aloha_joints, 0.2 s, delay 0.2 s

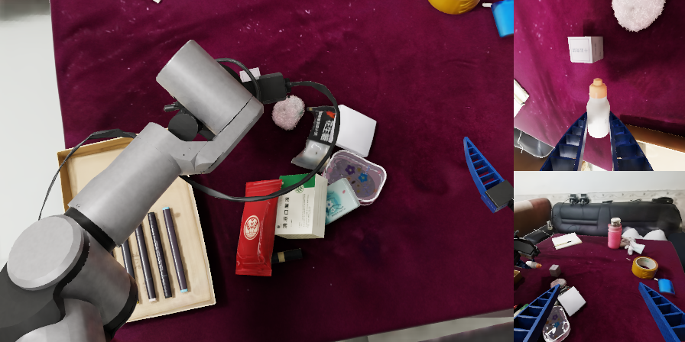R joints 28 -8 -31 -132 97 -51 34, 344 -307 255, 93 28 -24, 29 -96 -3, 102. L joints -68 23 -59 -60 -135 -71 -54, 528 69 87, 34 2 -94, -94 -4 -34, 26. Camera 166 64 1010, 24 -5 -97, -20 -98 0
[-1.188, 0.400, -1.026, -1.043, -2.364, -1.238, -0.940, 0.25, 0.487, -0.147, -0.538, -2.312, 1.686, -0.883, 0.601, 1.00]

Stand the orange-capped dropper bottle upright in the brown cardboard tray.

[-1.124, 0.672, -0.967, -1.278, -2.154, -1.336, -0.674, 0.19, 0.487, -0.147, -0.538, -2.312, 1.686, -0.883, 0.601, 1.00]
